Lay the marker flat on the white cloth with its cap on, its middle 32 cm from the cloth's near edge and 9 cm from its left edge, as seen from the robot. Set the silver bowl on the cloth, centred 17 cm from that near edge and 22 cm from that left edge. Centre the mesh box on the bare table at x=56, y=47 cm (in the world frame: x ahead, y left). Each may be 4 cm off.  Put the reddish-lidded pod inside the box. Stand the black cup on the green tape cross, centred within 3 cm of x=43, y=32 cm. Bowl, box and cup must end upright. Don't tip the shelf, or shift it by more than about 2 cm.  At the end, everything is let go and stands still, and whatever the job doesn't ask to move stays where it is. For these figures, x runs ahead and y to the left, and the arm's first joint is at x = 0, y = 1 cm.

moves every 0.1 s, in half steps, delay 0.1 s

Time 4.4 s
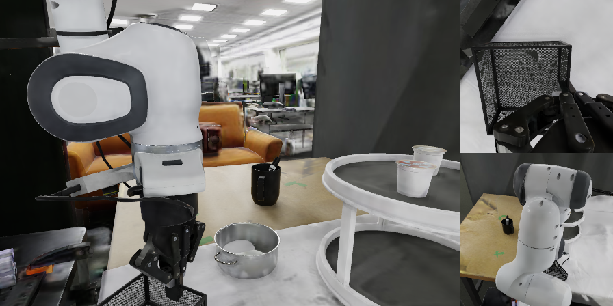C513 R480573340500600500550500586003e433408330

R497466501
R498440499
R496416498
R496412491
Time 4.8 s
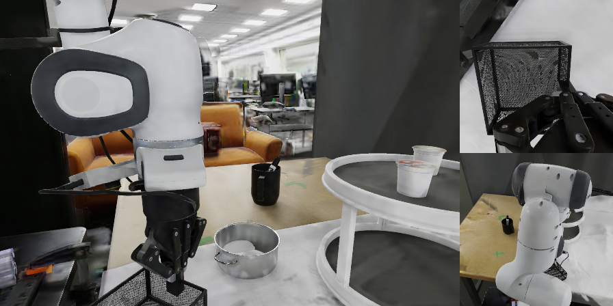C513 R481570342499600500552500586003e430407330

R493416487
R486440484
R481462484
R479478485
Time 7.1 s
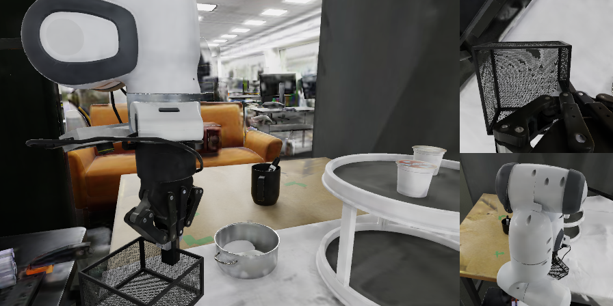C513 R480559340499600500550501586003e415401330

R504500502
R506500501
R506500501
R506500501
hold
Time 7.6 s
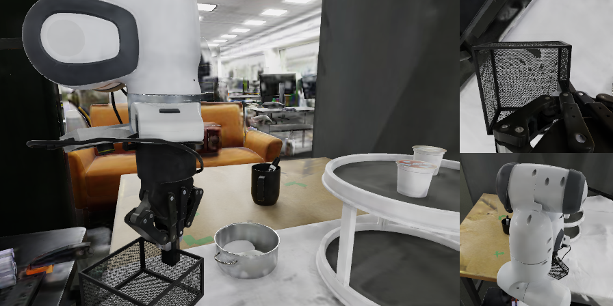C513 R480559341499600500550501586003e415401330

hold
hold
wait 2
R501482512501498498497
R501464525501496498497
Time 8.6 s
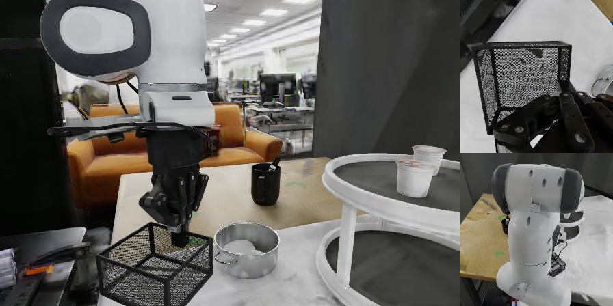C513 R482555349500600500544500590003e413401332

R502480672497468501497
R505490671496468503497
R506500669495468504497
R510506669495468504497
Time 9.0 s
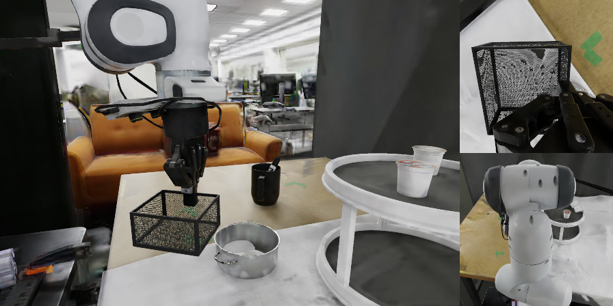C513 R483551375502600501528499596003e413401336

R514510671495466504497
R514512671495466504497
R514512674495466504497
R514512674495466504497
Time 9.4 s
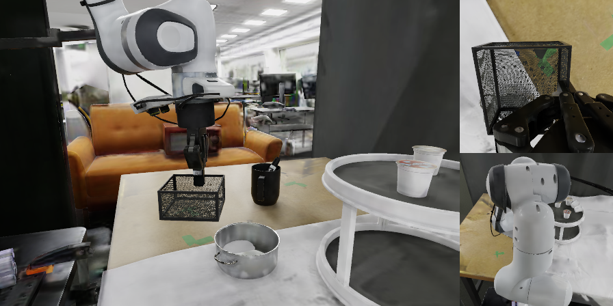C513 R485551400502600501509499600003e423405342

R515510676495466504497
R515510676495466502497
R515510676495468502497
R515512676495468502497
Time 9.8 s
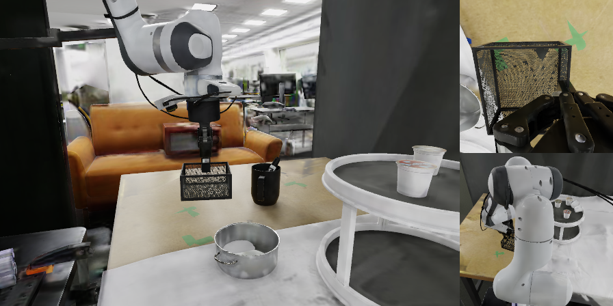C513 R487551425501600501490499600003e433413350

R517512677493468501497
R520514676494466499497
R521520679496464500497
R522528677496462500497
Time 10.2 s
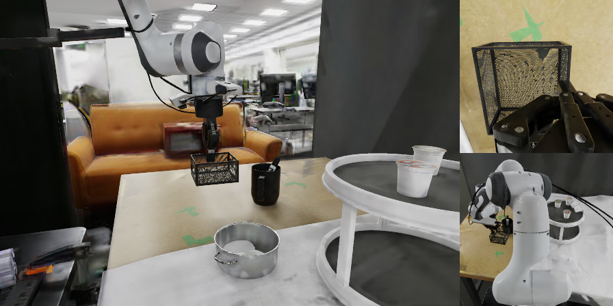C513 R488551451501600500475500597003e440424361

R522540664495464502497
R523550653494468499497
R523570631494472499497
R521584612495476497497
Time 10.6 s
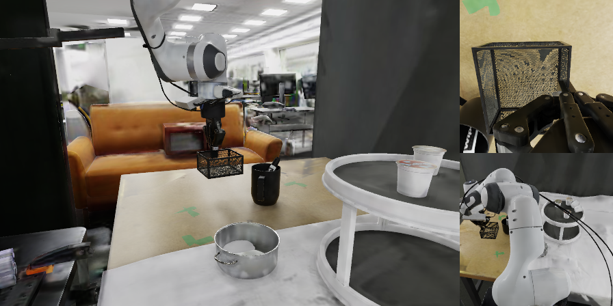C513 R490555474500600500459500591003e445439374

R519590577495484497497
R516586548495490497497
R514568525495494497497
R512550513495494497497
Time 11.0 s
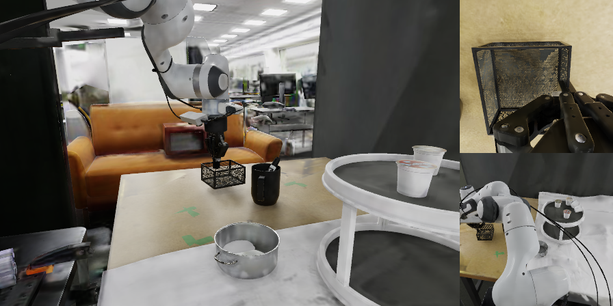C513 R491568485500600500453500588003e446456383

R508524506496494495497
R504508505496496495497
R500504500496496495527
R498502499495496497527
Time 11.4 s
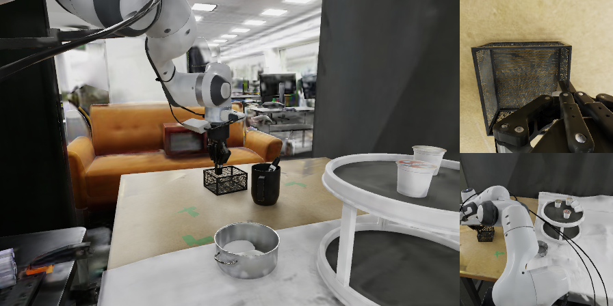C513 R493573486499600501453499588004e446461385

R496502498495496497525
R496502498495496497516
R496502498495496497506
hold
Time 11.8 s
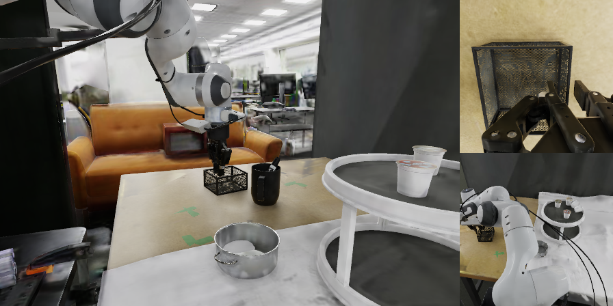C513 R493573486500600499452500588030e446462385

hold
hold
hold
hold
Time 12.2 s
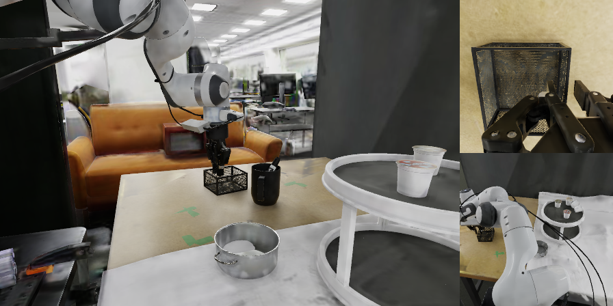C513 R492573486501600498451502587030e445462386

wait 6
R497480501
R497462501
R501426494
R504394488
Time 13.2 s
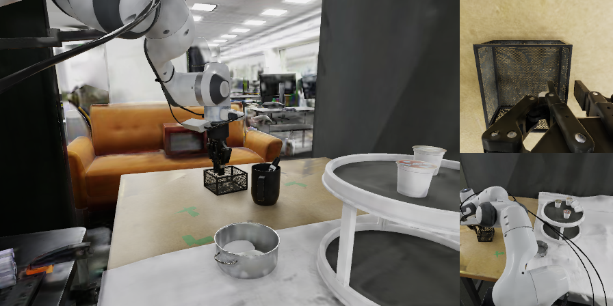C513 R493572487501600498451502587030e445461386

R521376464
R535370440
R555394407
R569420383501500507500
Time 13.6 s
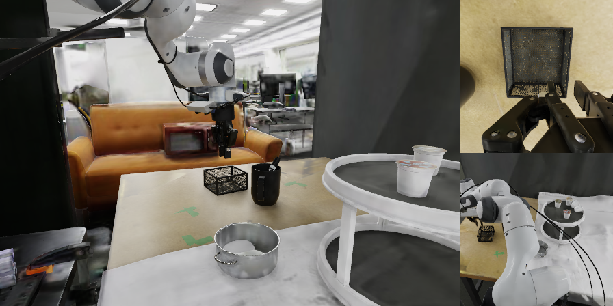C513 R500556484503600498451503587030e446454382

R574450369501500507500
R575470367503500508500
R562484383504500506500
R550490402504500505500
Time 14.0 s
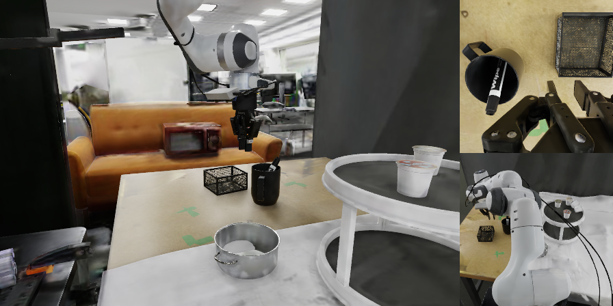C513 R516548466502600497451503587030e451446373

R531494431505500503500
R517496453507498504500
R500494478508498502500
R490492493508500502500
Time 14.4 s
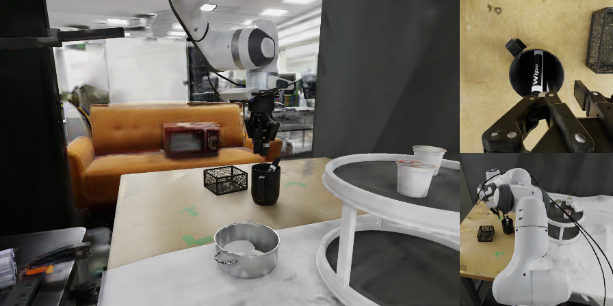C513 R524548454500600496451503587030e454443367

R484490501506500501500
R483490503506500501500
R483490503506500501500
R484490501506500501500
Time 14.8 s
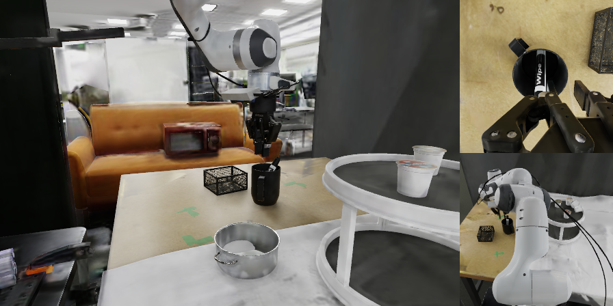C513 R524548454500600497451502587030e454443366

R485492499
R488498494
R492502494
R495506497
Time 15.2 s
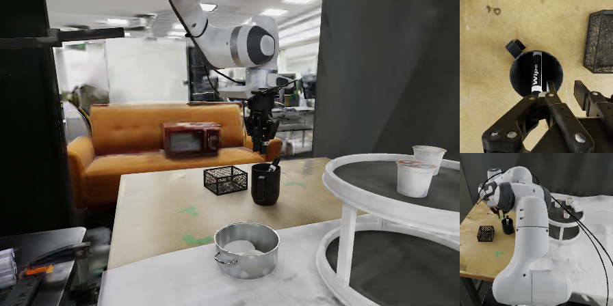C513 R523547454500600499451501587030e453440365

R497504501
R501504503
R502500505
R503500504
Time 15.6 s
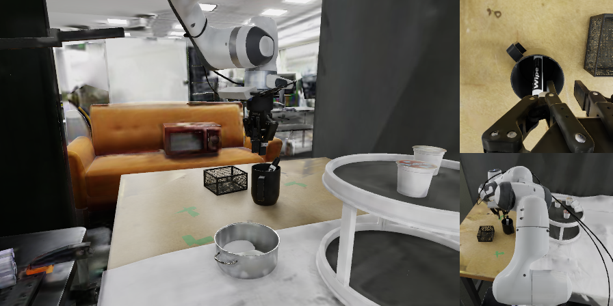C513 R522547453500600500451500587030e453440364

R503500504
R503500504
R504500502
R504500502
R504500502
R503500504
R503500504
R503500504
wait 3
R499504502
R499520506
R499534511
R499552511
R502562510
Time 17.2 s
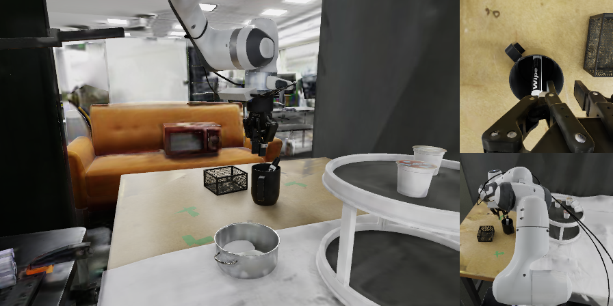C513 R522549454499600500451500587030e454441365

R505564507
R509562505
R513550502496500494500
R513540502496500494500
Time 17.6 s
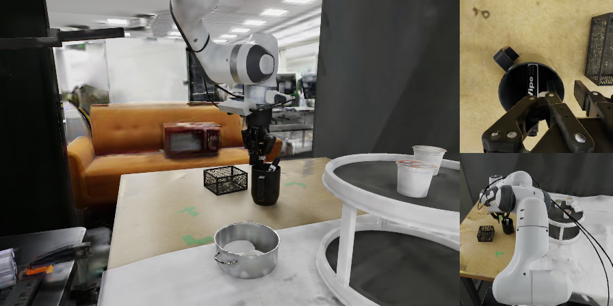C513 R521558455496600501451498587030e456445366

R514524503496500494500
R515512501497500492500
R514506498497500492500
R513504497496500491500
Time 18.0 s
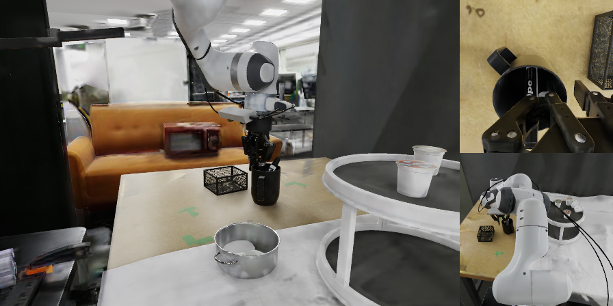C513 R521562455496600501451497587030e457448367

R513504497495500493470
R511504497495500493470
R510504498496500494473
R505504498497502496483
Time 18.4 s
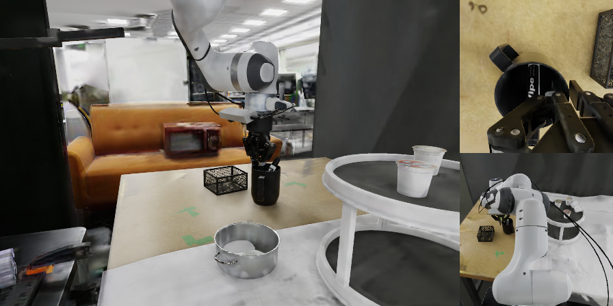C513 R522562455498600500450499587012e456448368

R503502499499502497493
R501502498500502500495
R501486498
R501470498
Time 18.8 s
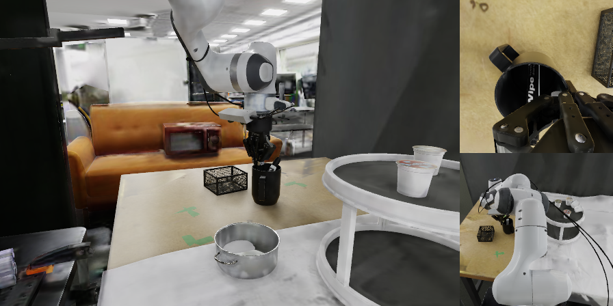C513 R522562455499600499450501587005e456448368

R501446498
R499424497
R496420495
R487420491
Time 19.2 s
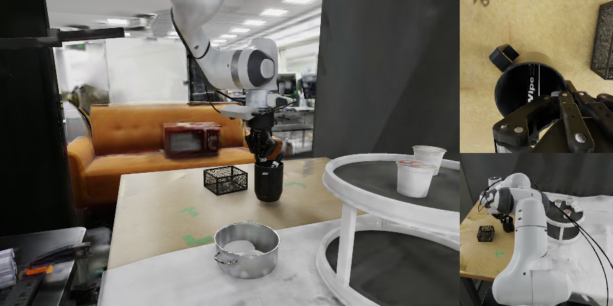C513 R524558456501600500451501587005e455447368

R480440490497500505496
R477458488496500507496
R474472489498500508496
R474478489498500508496
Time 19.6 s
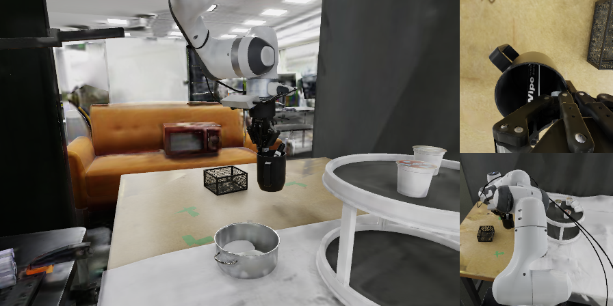C513 R526552456503600500451501587005e454444367

R474478489498500508496
R474478489498500508496
R479480489498500508496
R483482489
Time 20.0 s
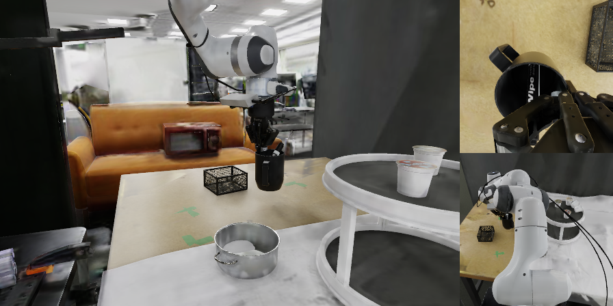C513 R524551456501600499451501587005e454444367

R489490490
R495496493
R498502495
R500504500
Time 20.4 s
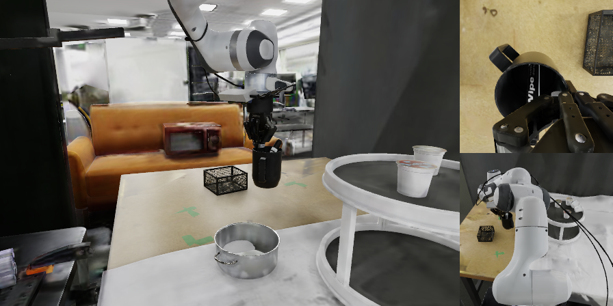C513 R522549455499600499452501588005e454442366

R503504504
R503502504
R504502505
R504502505
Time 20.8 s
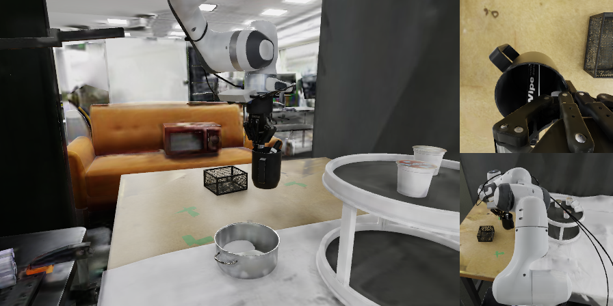C513 R522549454499600498451501587005e454442366

R504502505
R504502505
R504502505
R504502505
R504502505
R504502505
R504502505
R504502505
R504502505
R480502499
R459502492
R414500479
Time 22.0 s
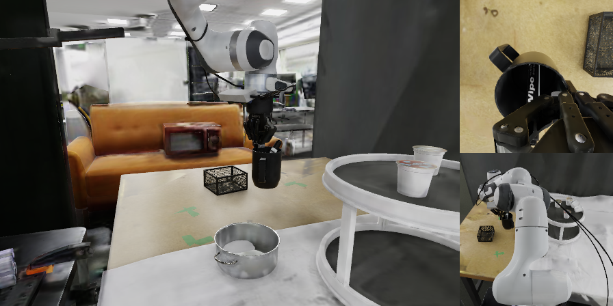C513 R522549455499600499451500587005e453441366

R376496461
R340488443497504496496
R319480428496506495496
R309484416494506495496
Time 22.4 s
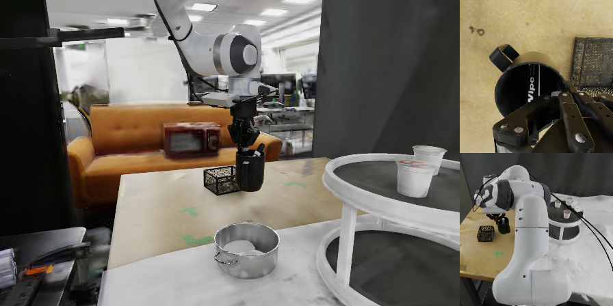C513 R507551455498600501449498586005e449434364

R309488409494506495496
R334508413494506495496
R358522418496506494496
R404538437496506494496
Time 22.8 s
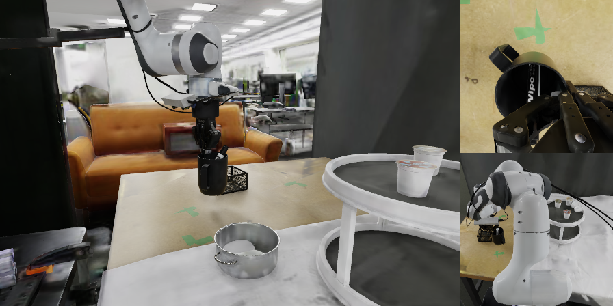C513 R482552448498600499449500586005e440422360

R441548454498506495496
R473544468498506495496
R493540478499504493496
R499526488499504493496
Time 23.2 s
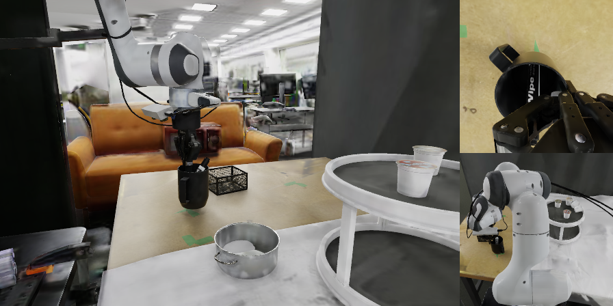C513 R472559442498600499450500587005e437419359

R499516493499502493496
R497506496498502495528
R497502496498502495528
R497500496498502495526
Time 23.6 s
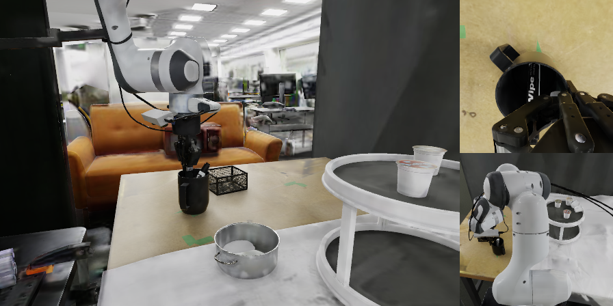C513 R472562441498600499450500587011e438420360

R497500496498504495516
R498500495498502495507
R498500495
R499498493
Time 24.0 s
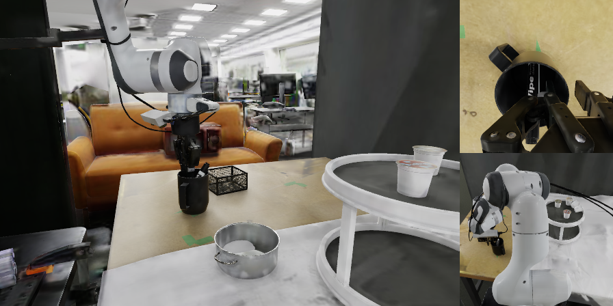C513 R472562442500600499451501587033e437420360

R499498493
R499498493
R500498496
hold
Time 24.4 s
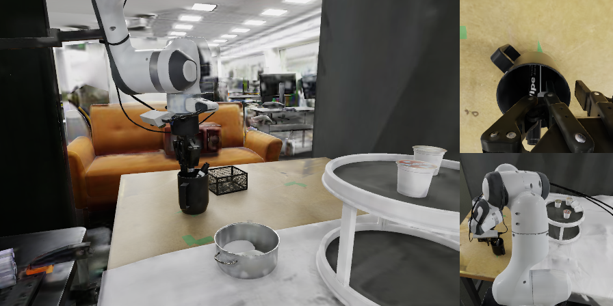C513 R472562441501600498451502587033e437420360

hold
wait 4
R499478502
R499454502
R504422488
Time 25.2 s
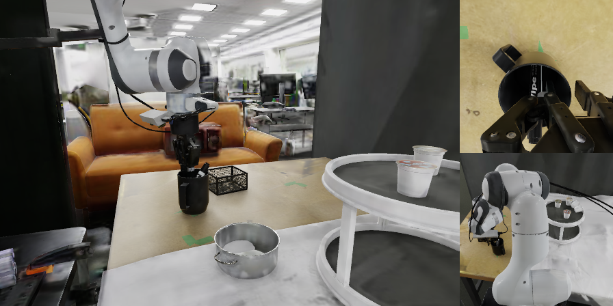C513 R473561441502600499451502587033e436419360

R505396473
R523398424
R538410382495498504500
R552444347496498507500
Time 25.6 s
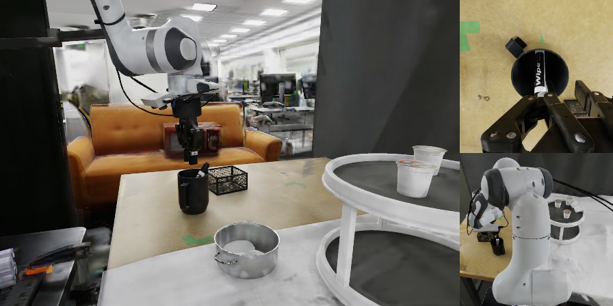C513 R476549439503600500452501588033e431413355

R556472329496496507500
R556500324498496508500
R555514331501494507500
R556534342502494505500
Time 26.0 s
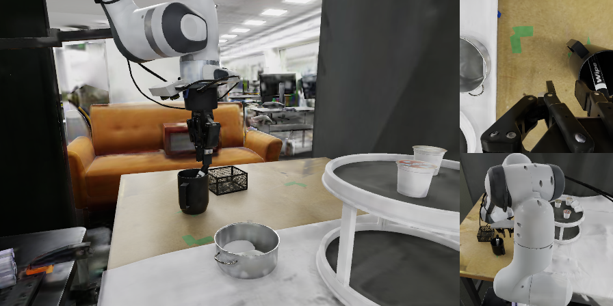C513 R487544414502600498453503588033e425407345

R559548350504494506500
R549568379504496505500
R541584406504496505500
R524586449504494505500
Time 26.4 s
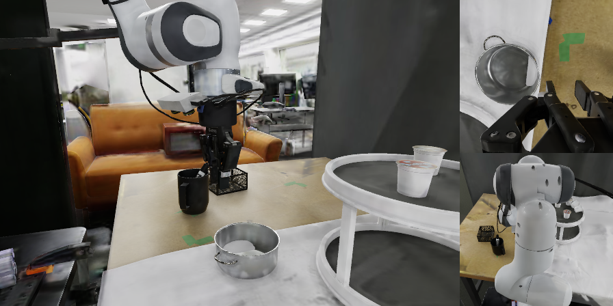C513 R496551390501600498454503589033e427407339

R514584480504492505500
R508560502504492505500
R509536509503494504500
R511518510
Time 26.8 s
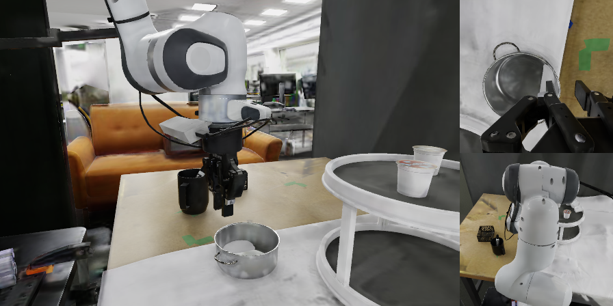C513 R497561384500600499453501588033e434410338

R514508512
R514506512
R514506512
R511506510
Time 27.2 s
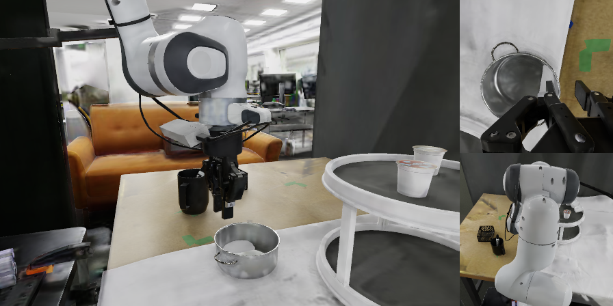C513 R497562384500600499453501588033e435411339

R506508505
R503506504
hold
hold
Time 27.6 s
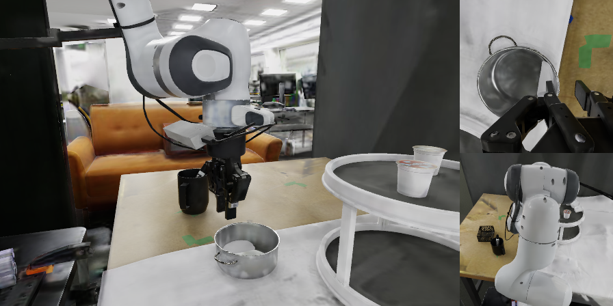C513 R499563385499600500451500587033e437412339

R497498496
R497496496
R497496496
R497496496
R497496496
R497496496
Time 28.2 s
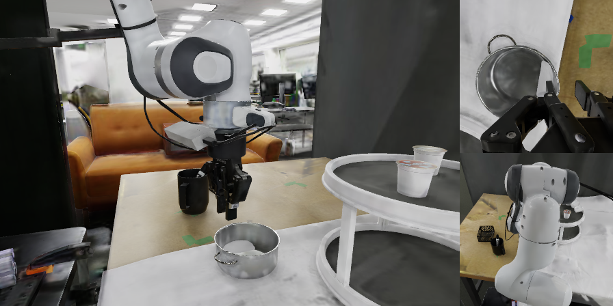C513 R499563386499600500451500587033e437412339

R499496497
R499496497
R499496497
R498496499
R498496499
hold
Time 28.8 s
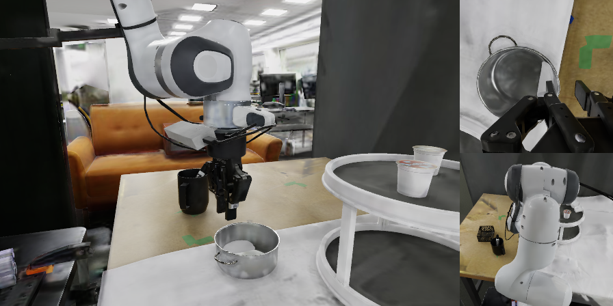C513 R499563385499600499451500587033e437412339

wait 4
R504516502
R512532504501500498500
R512552504
R513568505
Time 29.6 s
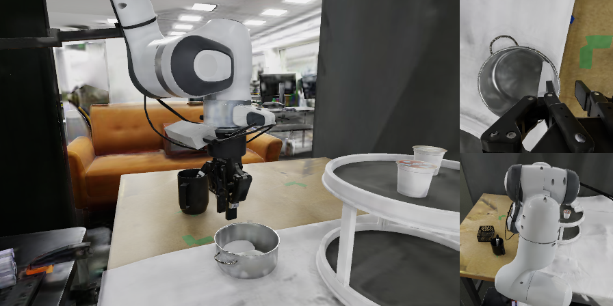C513 R499563385499600499451501587033e438412339

R515570510
R517568515504504497500
R518550518504504497500
R518534518505504496500
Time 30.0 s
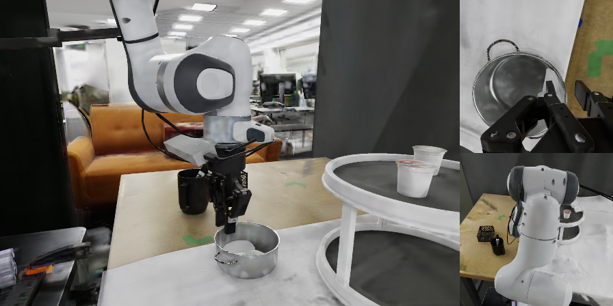C513 R498570384498600498450501586033e442415340

R519524516505504496468
R518518514503504495468
R516516513503504495470
R514518512503504495480
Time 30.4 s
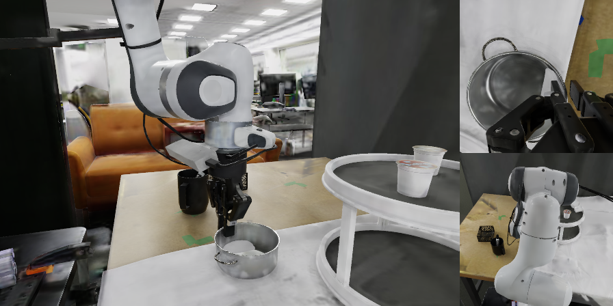C513 R499572384498600498450500587015e444417341

R511516510502502496491
R505516507
R504498506
R504482506
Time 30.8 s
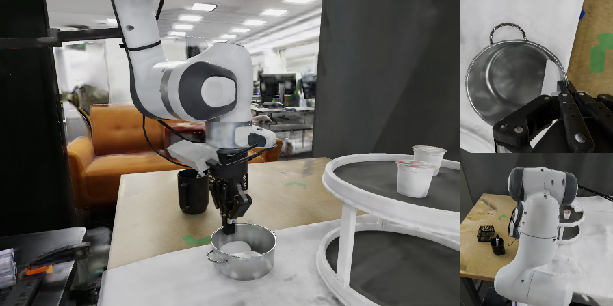C513 R500572385500600498451501587005e444417341

R504456506
R502430505
R497422501
R492422494
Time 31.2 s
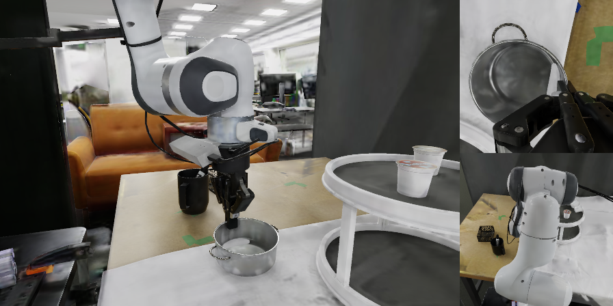C513 R502569387501600500452501588004e442416341

R487442486
R481460484
R480476483
R478482482499498506496
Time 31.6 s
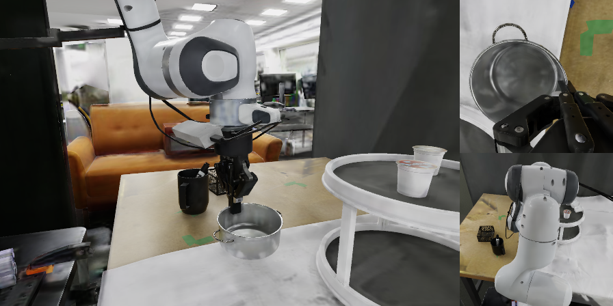C513 R503562388502600500452501588004e438413340

R480484483499498506496
R480484486500496504496
R484484487
R489486490
